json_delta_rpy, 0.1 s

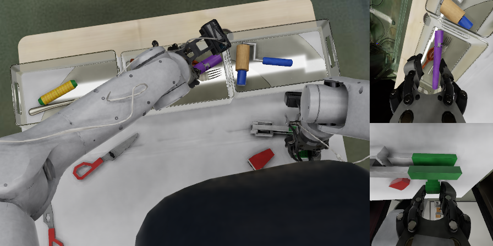R 238 -260 29, -30 6 -95, -18 -98 0, 34. L 484 -27 108, 35 -30 -89, -89 -40 -21, 39. Camera 187 34 1117, 16 -2 -99, -15 -99 0

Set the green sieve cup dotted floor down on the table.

{"right": {"position": {"x": -0.9, "y": 0.2, "z": 11.8}, "grip": 0.00}, "left": {"position": {"x": -5.6, "y": 3.4, "z": 3.0}, "rotation": {"roll": -1.5, "pitch": -0.4, "yaw": -1.4}}}
